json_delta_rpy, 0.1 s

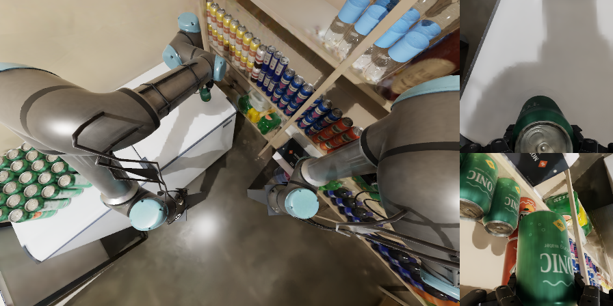R 143 -663 175, 84 4 -53, -5 100 0, 63. L 652 102 124, 0 0 -100, 50 87 0, 63. Camera 80 -1 757, 26 -4 -97, -6 -100 2

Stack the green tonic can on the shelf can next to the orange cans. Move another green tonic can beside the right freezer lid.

{"right": {"grip": 0.26}, "left": {"grip": 0.26}}
